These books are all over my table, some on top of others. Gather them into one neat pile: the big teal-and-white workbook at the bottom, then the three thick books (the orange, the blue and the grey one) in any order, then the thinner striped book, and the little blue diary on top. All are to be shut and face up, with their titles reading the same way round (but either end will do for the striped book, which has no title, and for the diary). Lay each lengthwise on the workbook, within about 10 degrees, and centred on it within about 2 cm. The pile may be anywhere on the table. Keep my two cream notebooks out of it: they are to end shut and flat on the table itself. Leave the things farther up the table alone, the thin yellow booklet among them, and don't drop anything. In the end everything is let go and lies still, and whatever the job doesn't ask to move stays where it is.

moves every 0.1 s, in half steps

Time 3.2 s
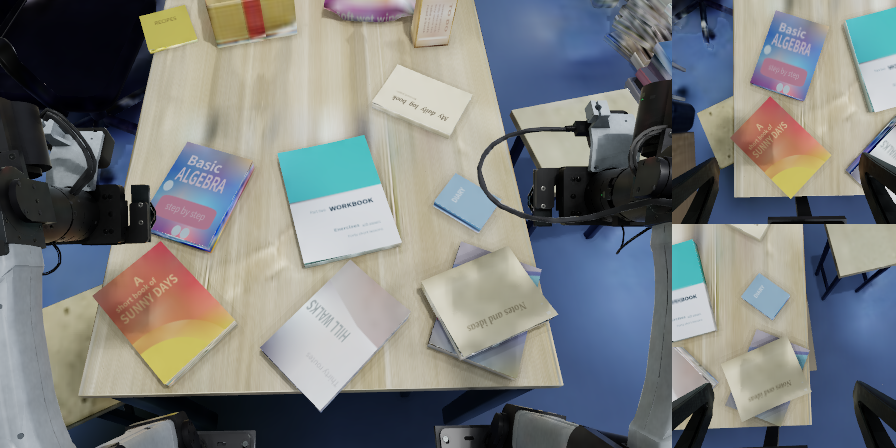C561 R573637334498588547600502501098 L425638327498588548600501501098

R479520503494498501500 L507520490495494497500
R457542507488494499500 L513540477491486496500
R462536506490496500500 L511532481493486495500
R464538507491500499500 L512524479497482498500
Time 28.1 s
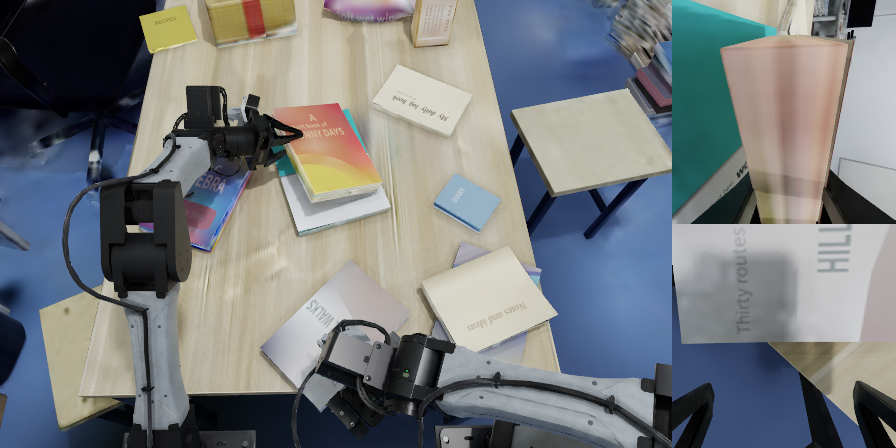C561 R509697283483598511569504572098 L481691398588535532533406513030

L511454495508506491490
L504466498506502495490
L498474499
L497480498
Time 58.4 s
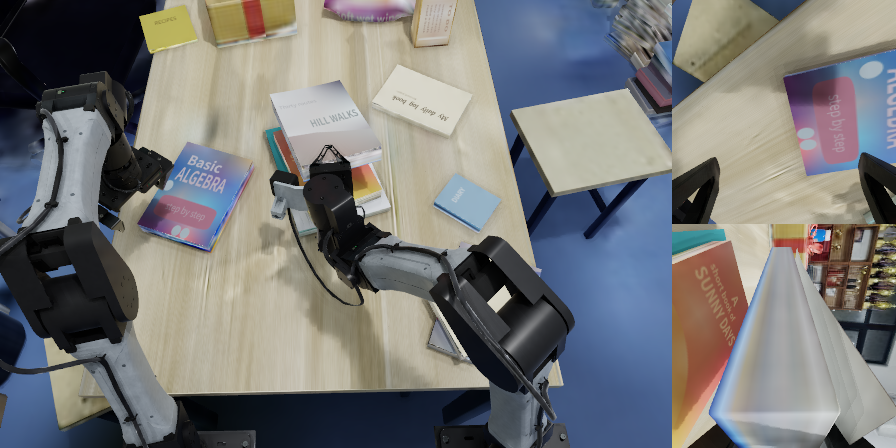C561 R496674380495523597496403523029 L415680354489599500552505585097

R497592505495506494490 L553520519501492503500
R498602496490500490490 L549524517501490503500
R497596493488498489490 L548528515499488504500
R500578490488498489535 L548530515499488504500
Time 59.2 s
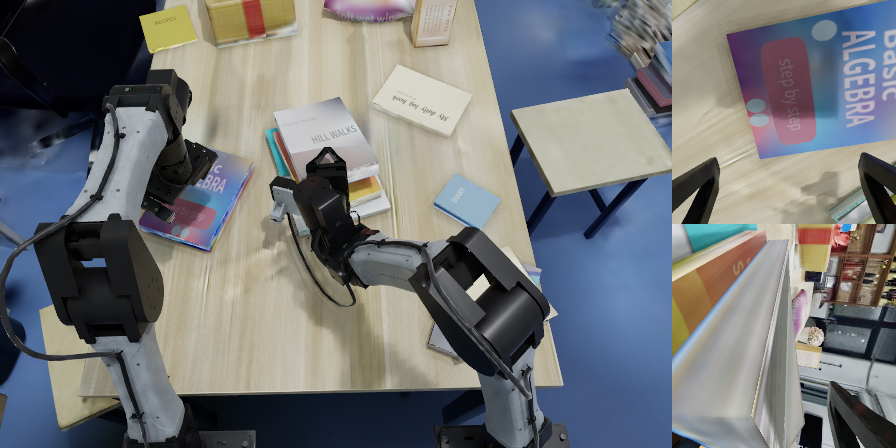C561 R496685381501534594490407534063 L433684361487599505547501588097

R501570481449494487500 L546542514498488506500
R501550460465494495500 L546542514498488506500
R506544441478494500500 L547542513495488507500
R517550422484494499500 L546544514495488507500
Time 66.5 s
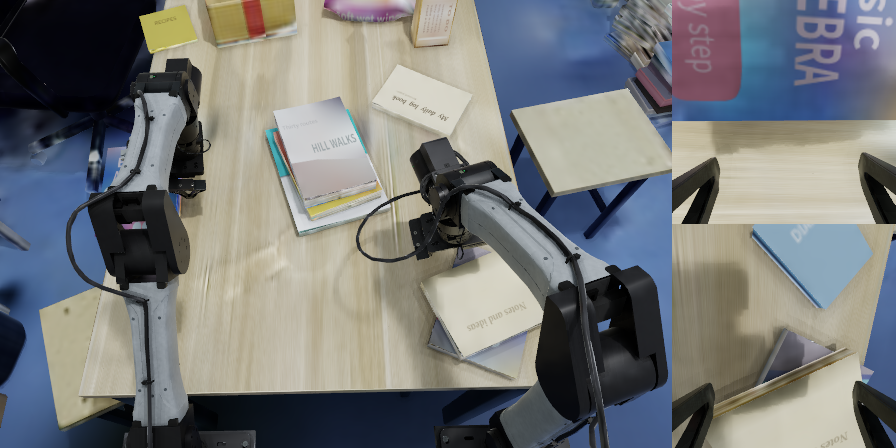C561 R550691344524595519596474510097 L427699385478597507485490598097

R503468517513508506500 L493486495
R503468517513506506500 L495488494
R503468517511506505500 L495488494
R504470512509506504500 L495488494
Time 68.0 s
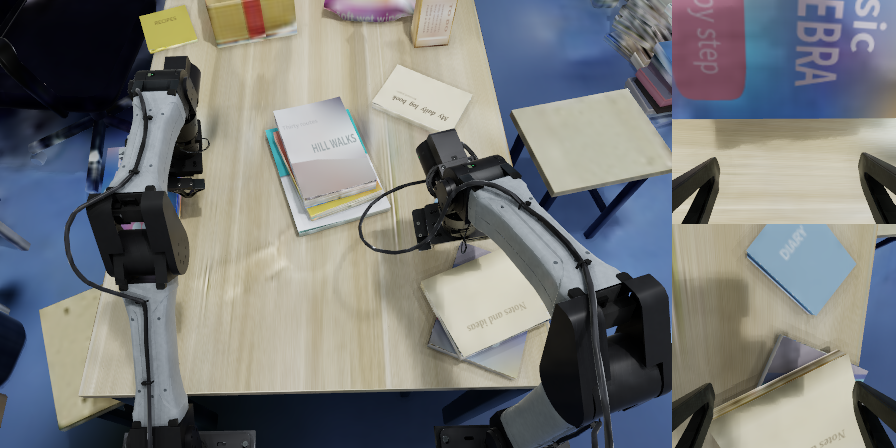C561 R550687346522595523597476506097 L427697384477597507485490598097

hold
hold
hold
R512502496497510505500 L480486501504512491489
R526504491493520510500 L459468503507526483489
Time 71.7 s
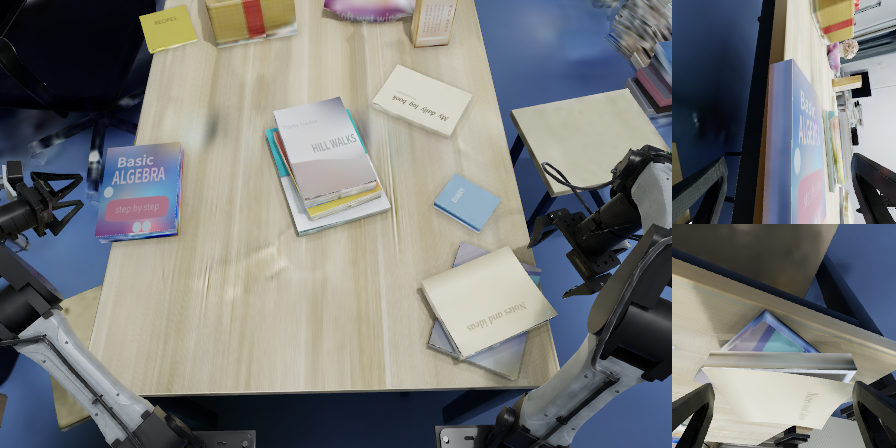C561 R588693333466594491539505408097 L374702378562535570542409508087

R498516503494502505500 L503540492512500486500
R497516505494502505500 L502534494509500487500
R497516505495502504500 L502528494508500488500
R496516502495500504500 L501528496508500488500
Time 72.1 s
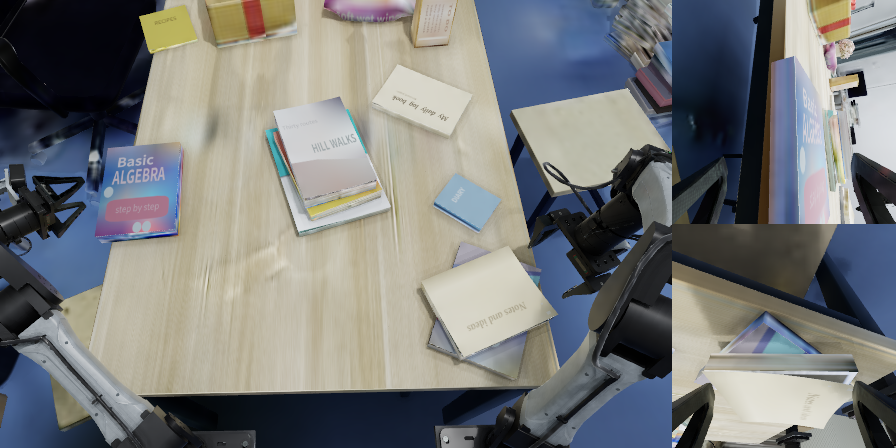C561 R588694334465593490538504408097 L374704377563532571540408505087

R497514501 L501526496505500489500
R496508502 L502522497503500492500
R497504501 L501510498
hold
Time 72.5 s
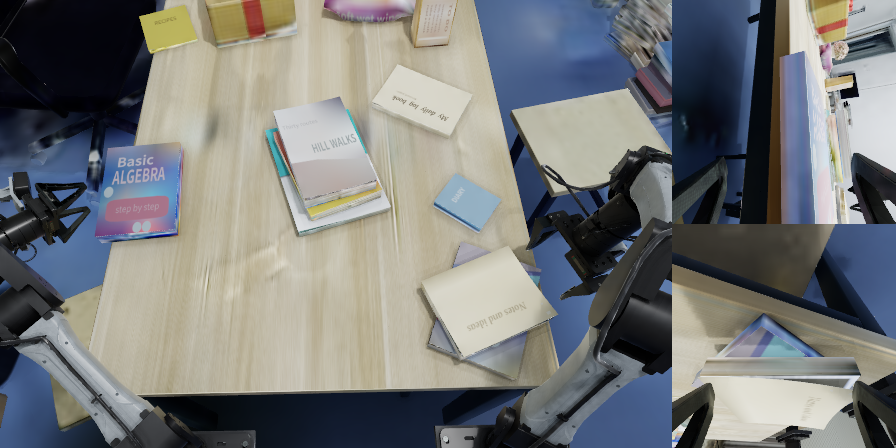C561 R588695333464593489538503407097 L374707377564528571536407504087

hold
hold
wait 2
L520502506497504515509
L537502513495508528509
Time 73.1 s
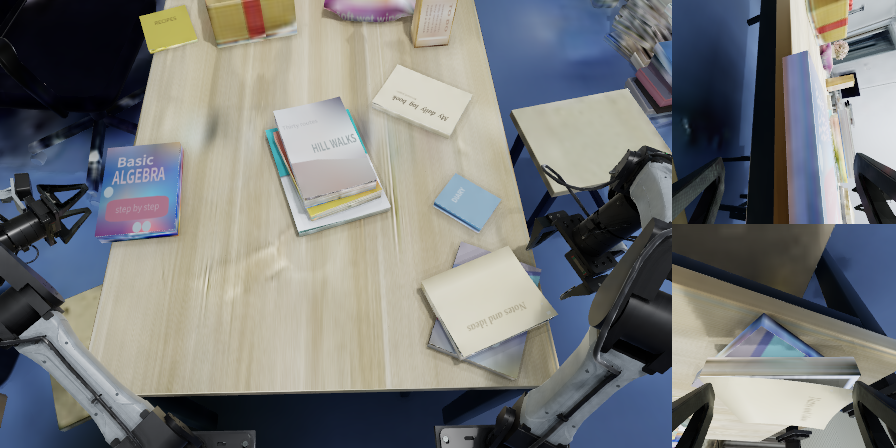C561 R588695333464593489538503407097 L375710376564529571538408503093

L560488512493508524505
L571454520496506519500
L579444522497504512500
L578454517495500504500
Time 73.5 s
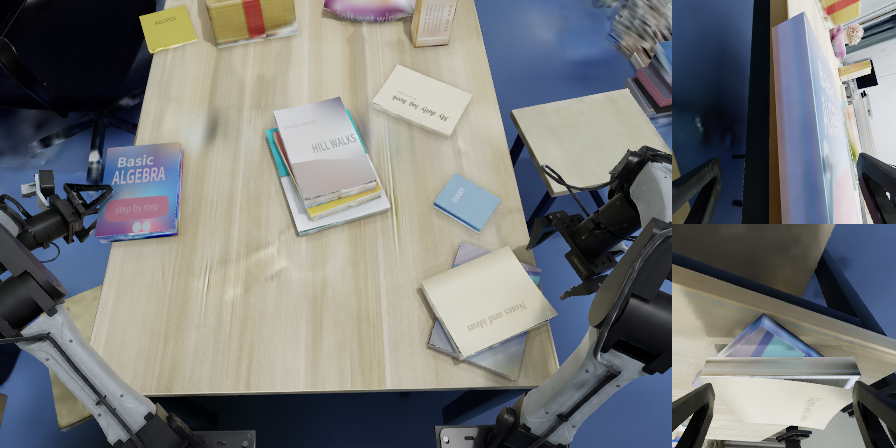C561 R588695333464593489538503407097 L384710378563534570548412500095

L565470511493498500500
L555480508489498498500
L536450508491498499460
L528418509494498501460
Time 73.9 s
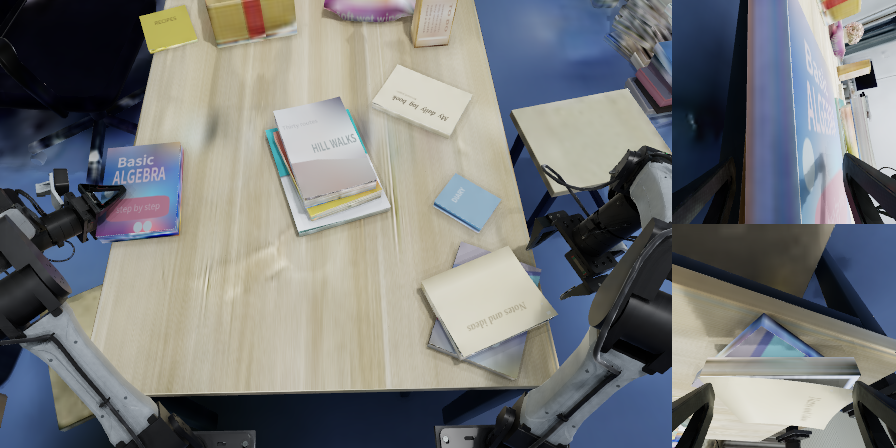C561 R588695333464593489538503407097 L391709378563535569546411503066

L522410510498500503460
L515412510499500504460
L519404511504504501460
L523404516508504503460
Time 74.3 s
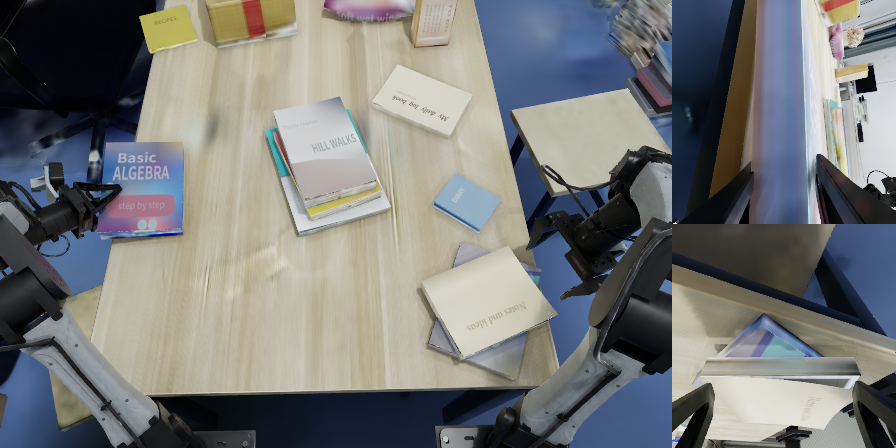C561 R588695333464593489538503407097 L392703377563537569544410508037

L516422518510504510463
L512436518508504510465
L513434516508504510466
L510426517509504511466
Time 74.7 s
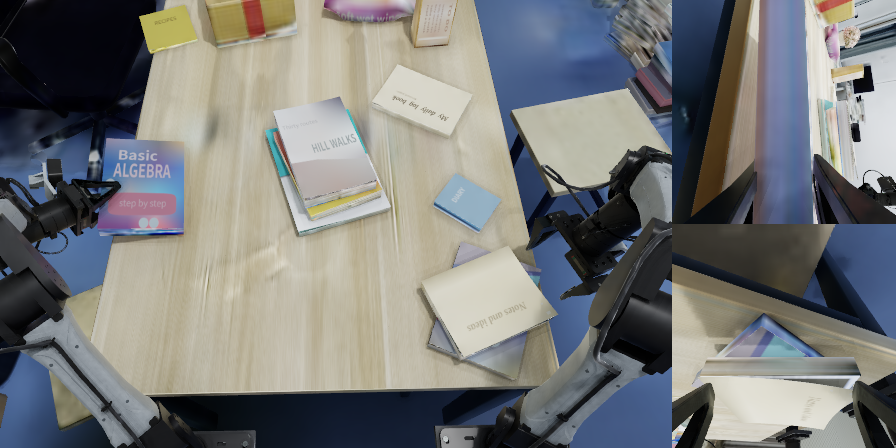C561 R588695333464593489538503407097 L392701377563536569543410508034

L510402517509504511490
L509378518511504512490
L504362519511502515468
L496352519513500516470
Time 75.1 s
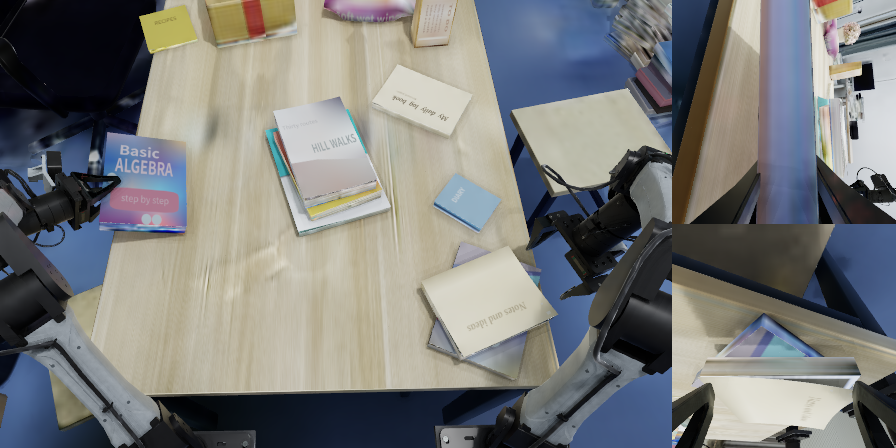C561 R588695333464593489538503407097 L394695377564540566543411512030

L496360519517502514470
L526364525518498512470
L560364529518494510490
L561370520513496502490
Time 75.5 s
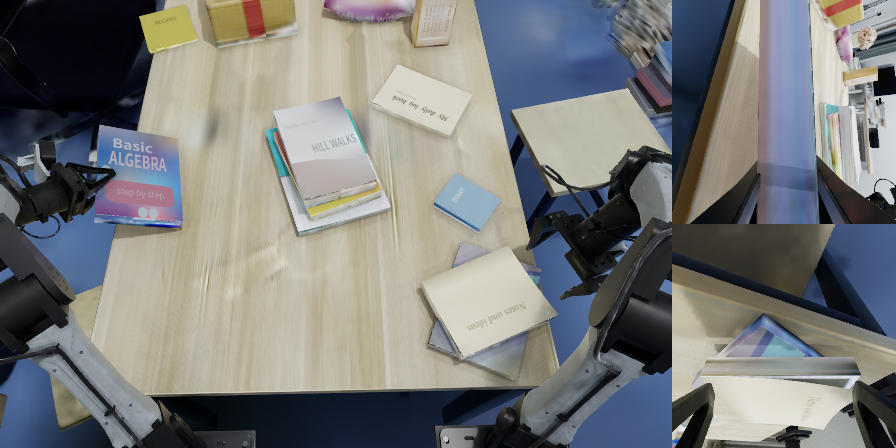C561 R588695333464593489538503407097 L394691379556547568552416516030

L590380518507498490490
L596398519507496490490
L604402518505492489490
L611392518508490488490
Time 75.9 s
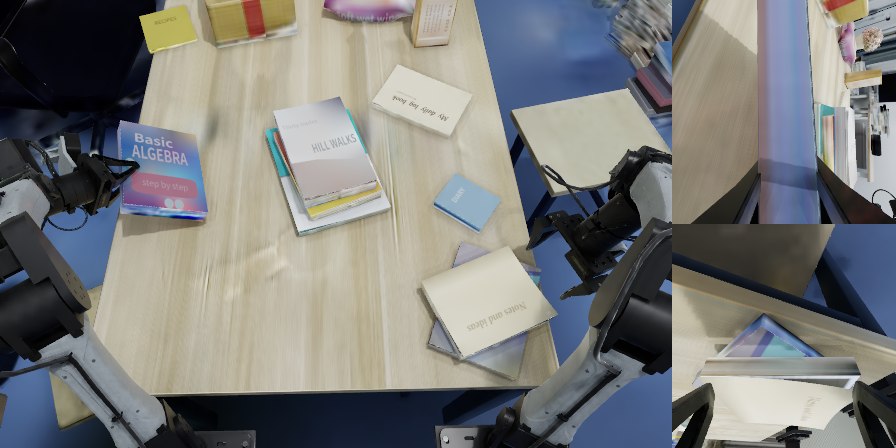C561 R588695333464593489538503407097 L406689381553550568552417521030

L607374520516490484490
L576378513516494484490
L573376511517494482490
L577376511524494482490
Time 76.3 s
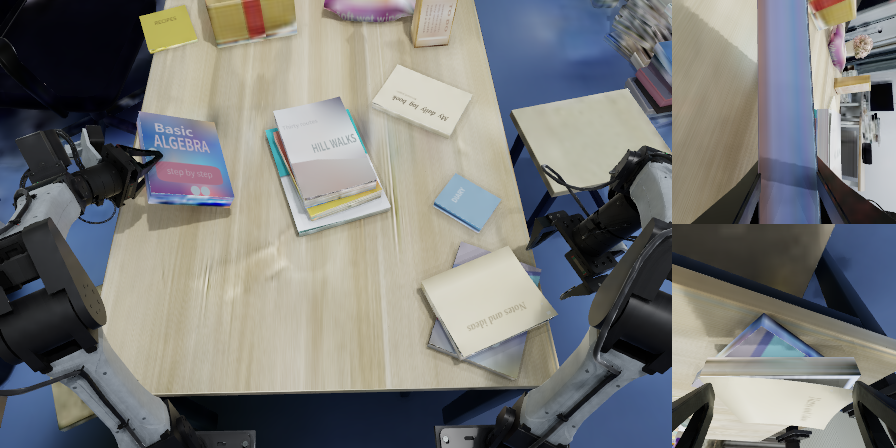C561 R588695333464593489538503407097 L416685383552548571547415523030

L587370511525492481490
L578376507521498483490
L581374505521500480490
L581374509525498481490
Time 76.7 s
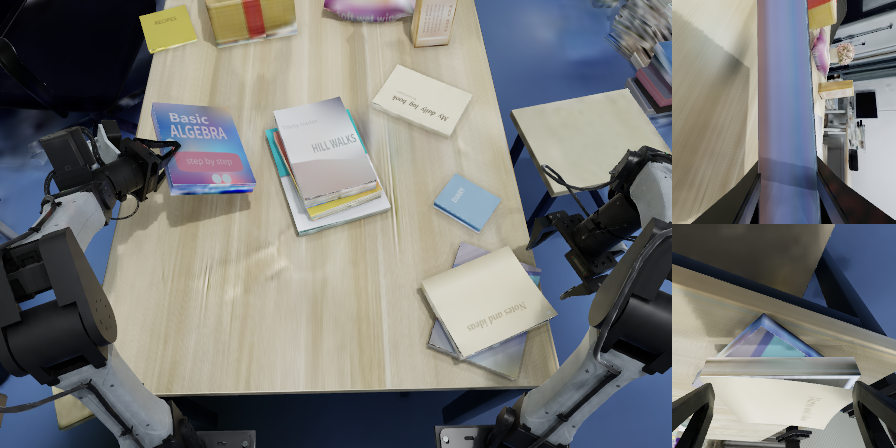C561 R588695333464593489538503407097 L427679385550540577540411520030

L590374510526496479490
L601374508525498478490
L605382506522500479490
L600388505522498479490
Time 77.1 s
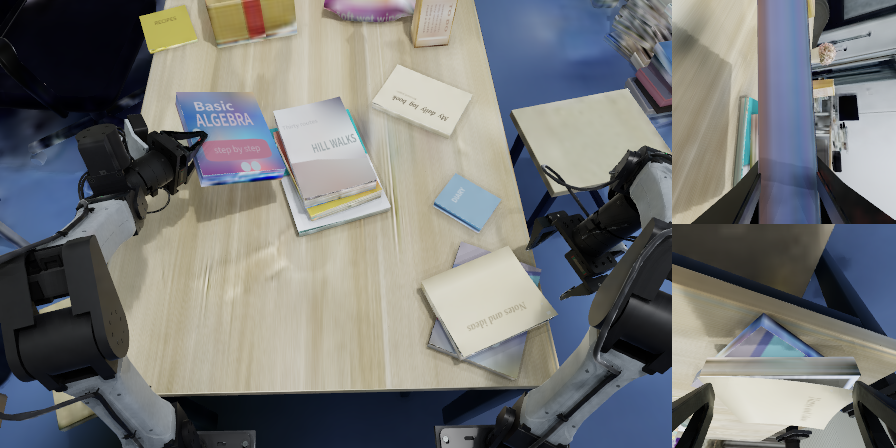C561 R588695333464593488538503407097 L440675387552533579533407517030

L596398508520496482490
L594404508518496484490
L591410509521494487490
L590414510521494490490
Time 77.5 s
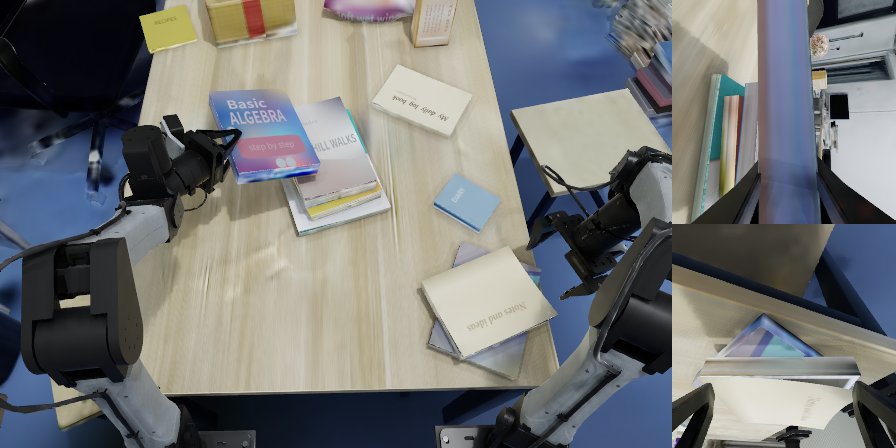C561 R588695333464593488538503407097 L457675388554529579527405516030

L587424511520494492490
L583434513519494494490
L576440513519494494490
L565450515516494494490
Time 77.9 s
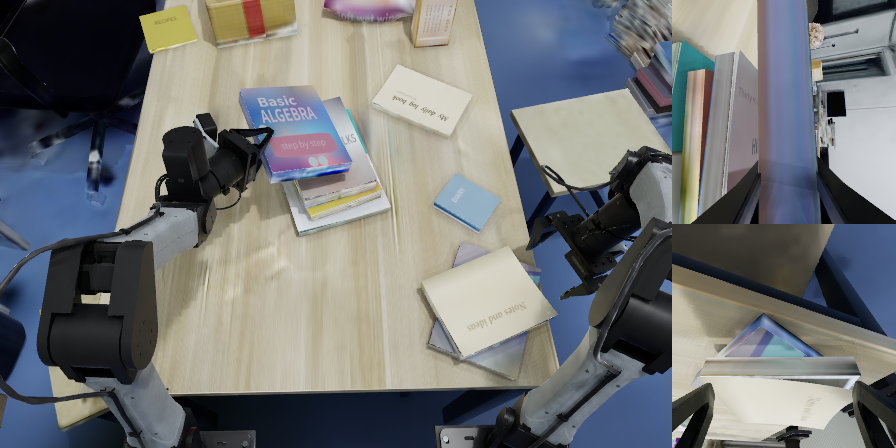C561 R588695333464593488538503407097 L471675388555527579527405513030

L553458514514492493490
L531454514513492495490
L527446514516492494490
L527436514519494494490
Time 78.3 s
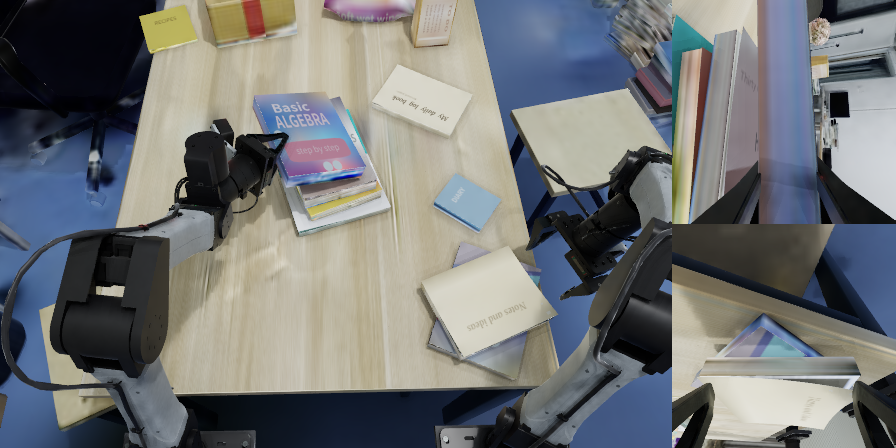C561 R588695333464593488538503407097 L476678389554528579527405515030

L531436514519494494490
L534438511519496494490
L531438511519496494490
L528438512517496492490
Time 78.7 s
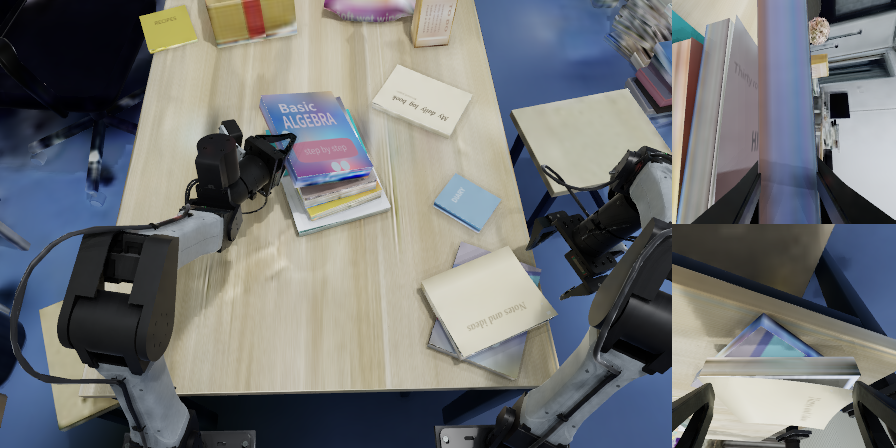C561 R588695333464593488538503407097 L480679389553528580528405514030

L527438511517496492490
L528440512517498492490
L525440510516498491490
L520438509516498491490
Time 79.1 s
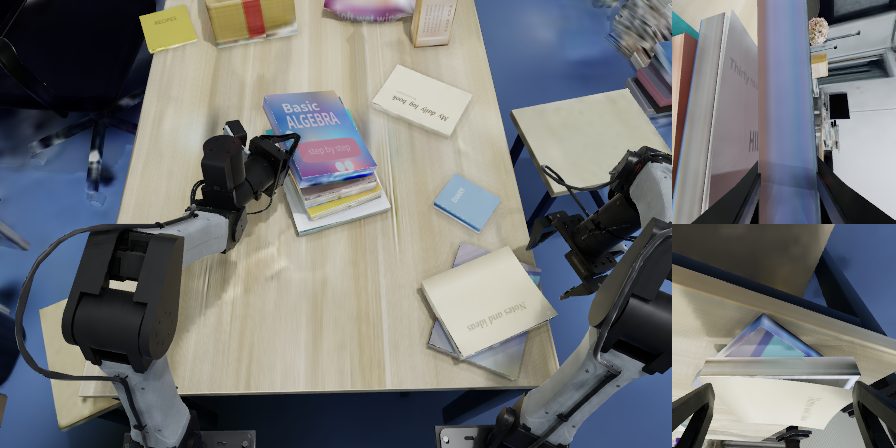C561 R588695333464593488538503407097 L481680389553527581528405513030

L518438510516498491490
L518438510516498491490
L516438508516498491490
L516436508516498491490
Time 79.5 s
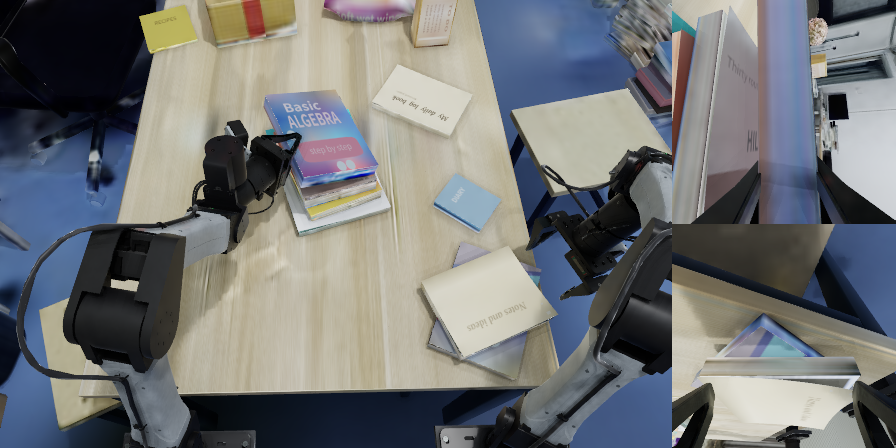C561 R588695333464593488538503407097 L482679389553526581527405513030

L513440509514498493490
L506446509513498495490
L500450510512498496490
L496452509511498498490
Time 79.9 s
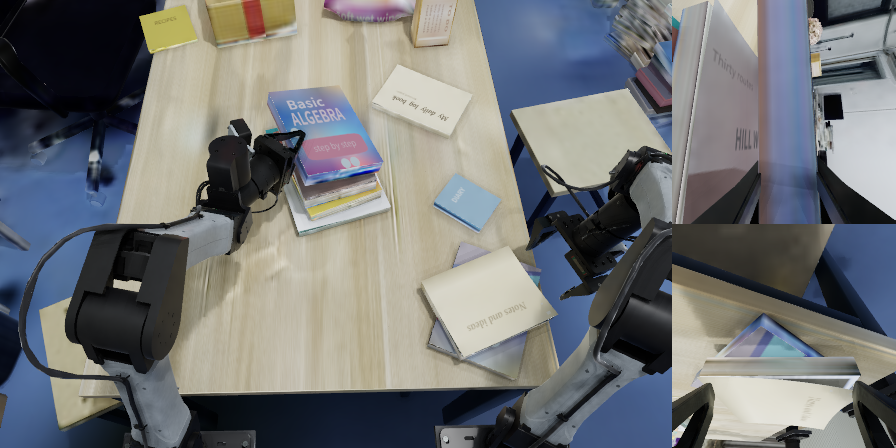C561 R588695333464593488538503407097 L484678390553524581525404512030

L497456508510500500490
L500456507510500500490
L499462504508500498490
L498474503
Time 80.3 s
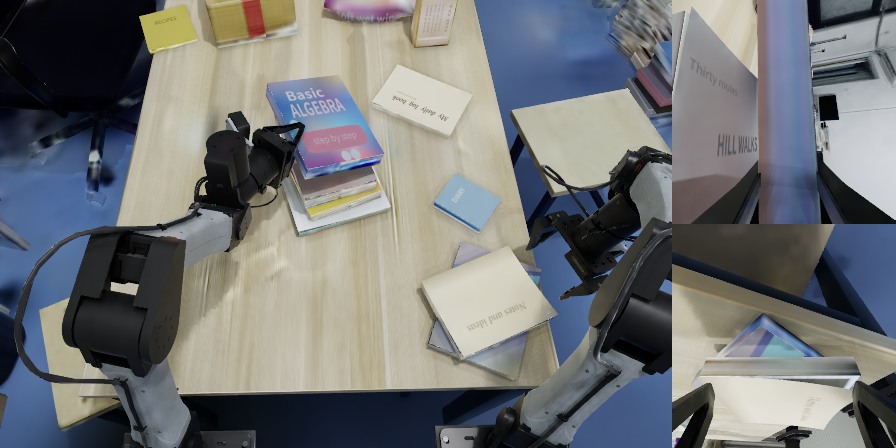C561 R588695333464593488538503407097 L484672391553520582524403508030

L497492501
L498506499
L501510498
L501508498
L498510499
L498508499
L501508498
L501508498
L501508498
L500508500
L505528493497510501490
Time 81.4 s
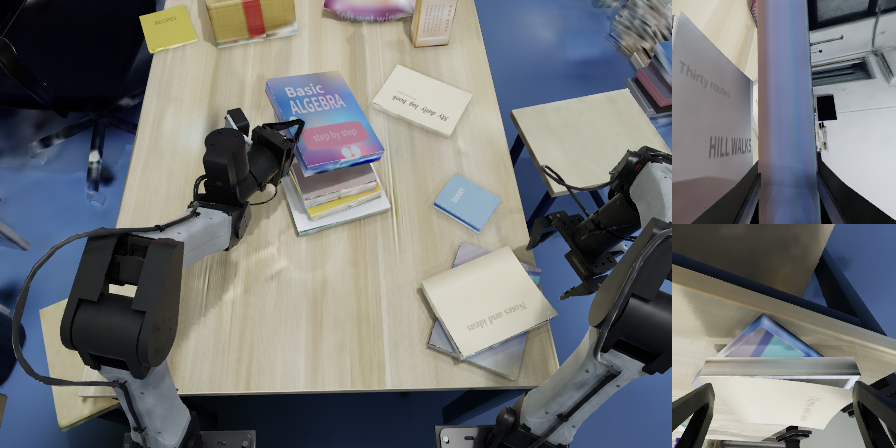C561 R588695333464593488538503407097 L484671391553519583524403507030

L508546491499518502490
L512566489497518501490
L506590492496514502490
L497604493489506505490
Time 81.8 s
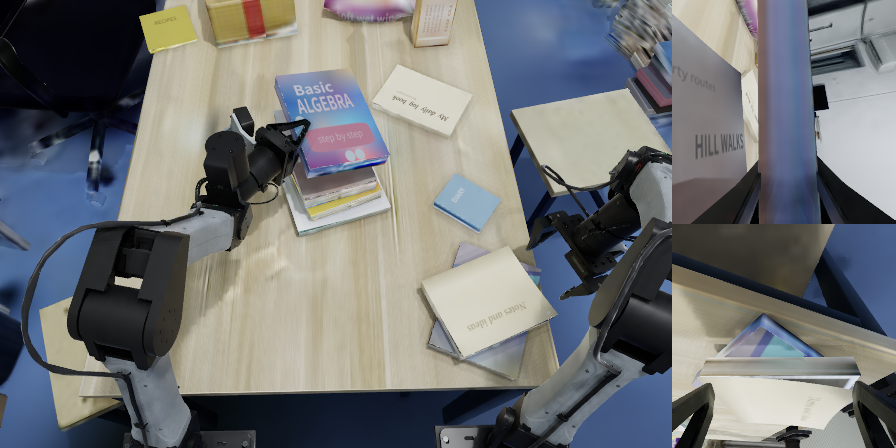C561 R588695333464593488538503407097 L487672391560513579522403500030

L492604490487502505490
L491586489487502505535
L490568490489502505535
L490562490489500505527
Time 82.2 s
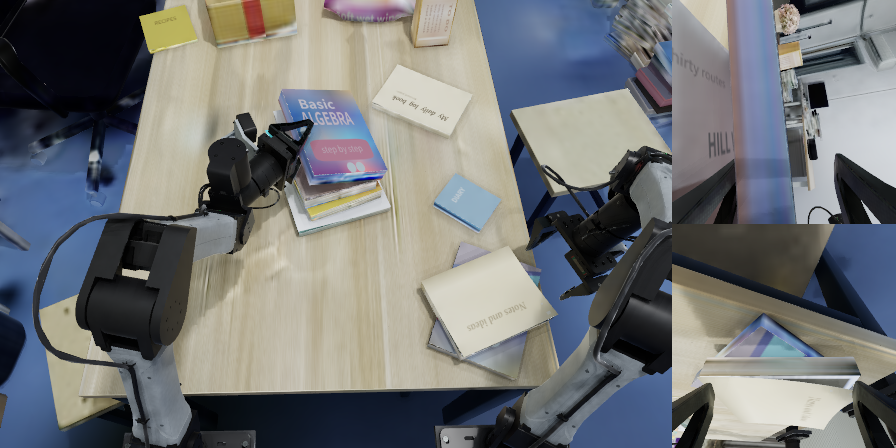C561 R588695333464593488538503407097 L487675391561513579522402499063

L488570492484498506500
L487570491484498506500
L487570491484498506500
L491566492481498521500
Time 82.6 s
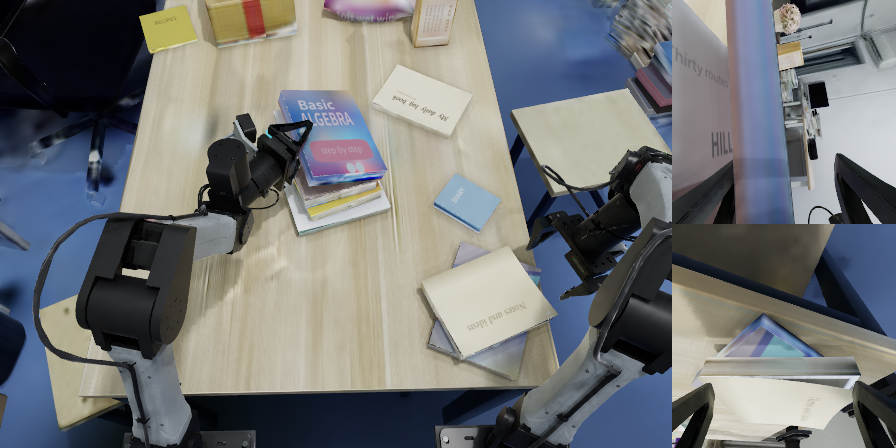C561 R588695333464593488538503407097 L487676391561513578522402499064

L494556491480498537500
L496534495486498549500
L496494502500500553500
L478492500505498539500
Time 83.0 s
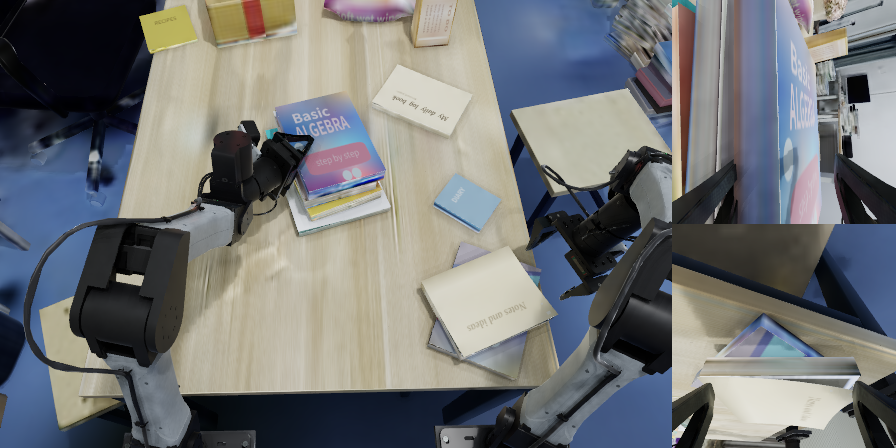C561 R588695333464593488538503407097 L485685388556537574542410514063

L464492500509498526500
L450492492507498514500
L430492486505496511500
L442492485504498508500
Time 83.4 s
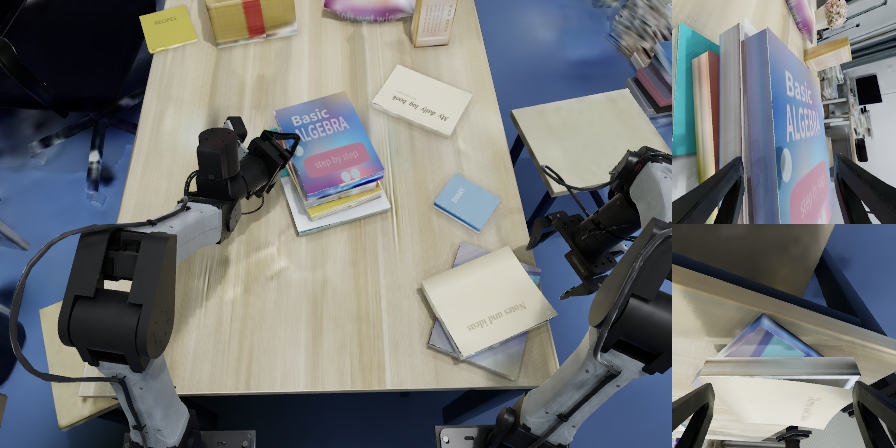C561 R588695333464593488538503407097 L476683389552537577548413511064

L461486479501502506500
L476488471495506504500
L478472473492504504500
L482454476493504503500
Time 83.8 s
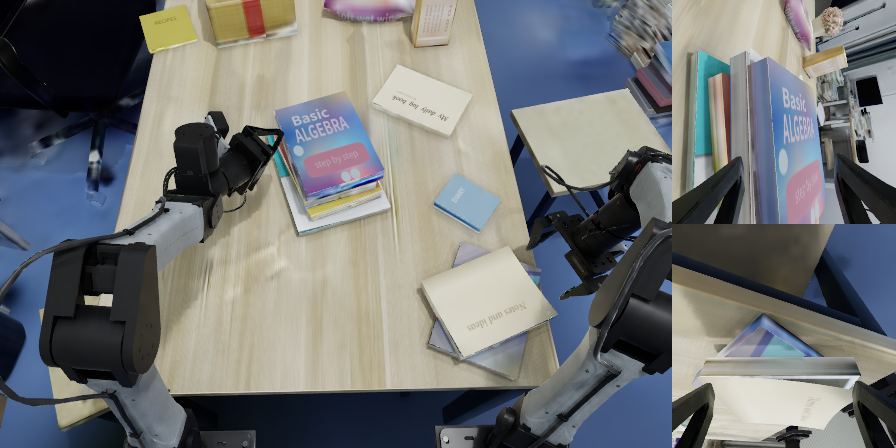C561 R588695333464593488538503407097 L470678387551539577549413512064

L494462484
L501468496
L504484498
L502498497
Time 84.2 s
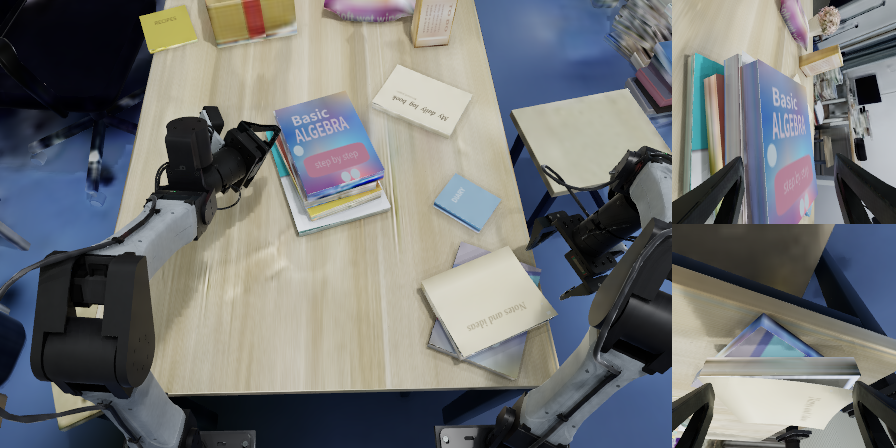C561 R588695333464593488538503407097 L470674386552539576549413511064

L502498497
L502498497
L501494498
L500492500
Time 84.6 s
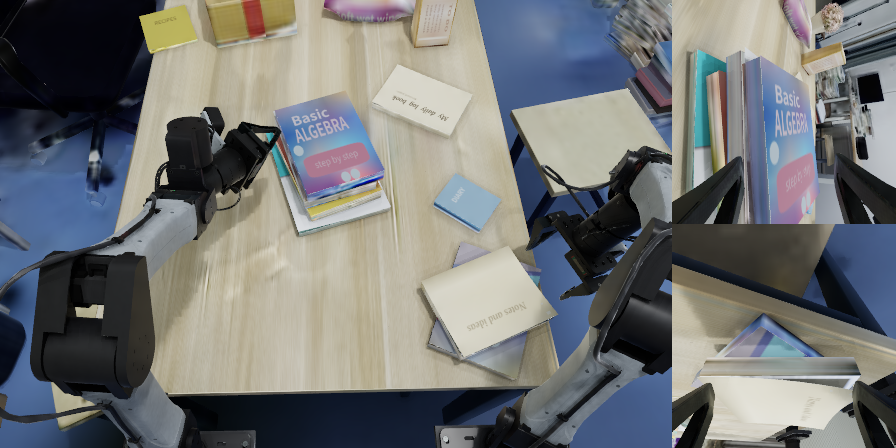C561 R588695333464593488538503407097 L470675386552540575549414512064

L500492500
L500496500
hold
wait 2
R502516501
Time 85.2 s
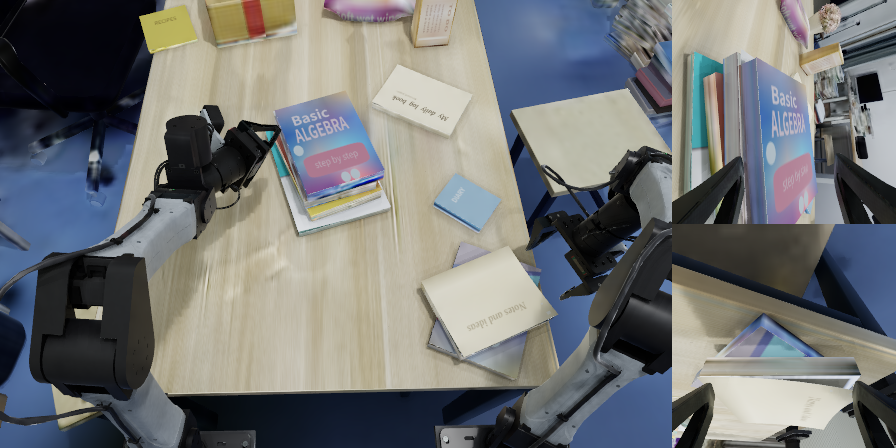C561 R588696333464593489538503407097 L470674386552539576550414511064

R502532501
R498540499
R496542495
R493538493495502504500
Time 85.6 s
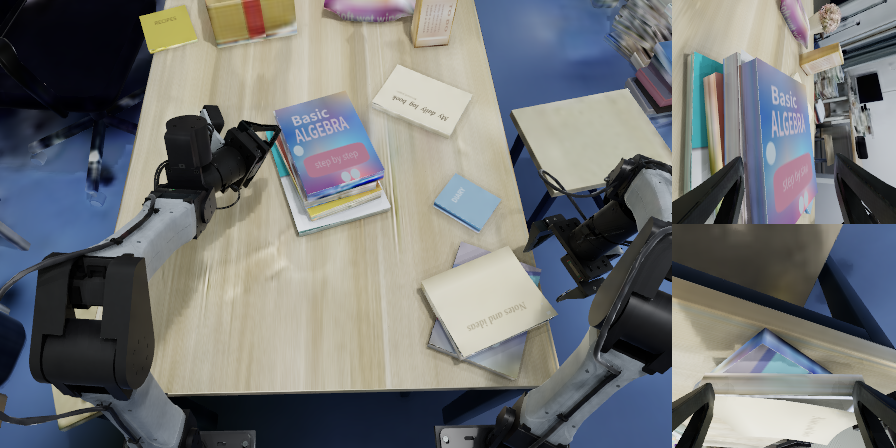C561 R588700334465593491538505408097 L470674386552539576550414511064

R491536492494502505500
R482524488492502504500
R473514486494502505500
R451510479495502504500
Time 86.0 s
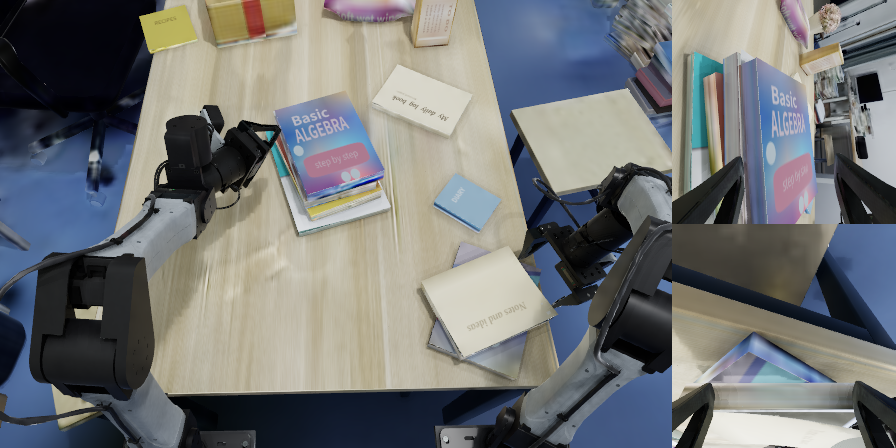C561 R586703332464593488538503407097 L470674386552539576550414511064

R434504477
R423494474
R417490473
R417494473501506506500
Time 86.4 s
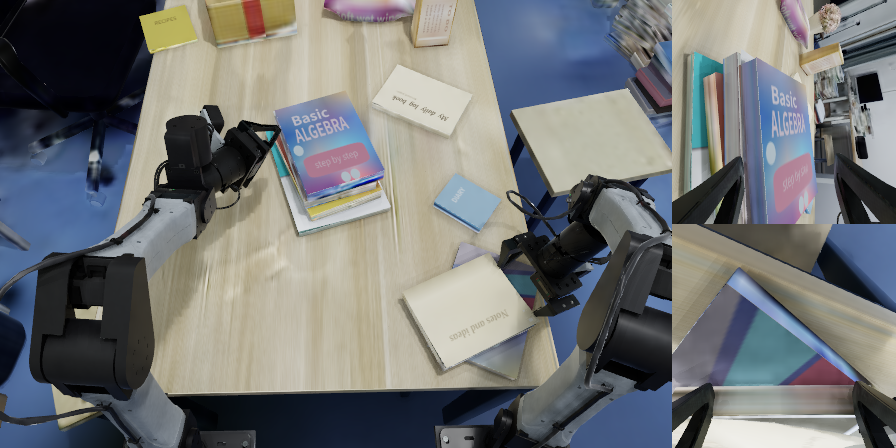C561 R575704327466593488540503408097 L470674386552539576550414511064

R417496473498506506500
R416496467498512506500
R417496465498518506500
R417494463498524506500
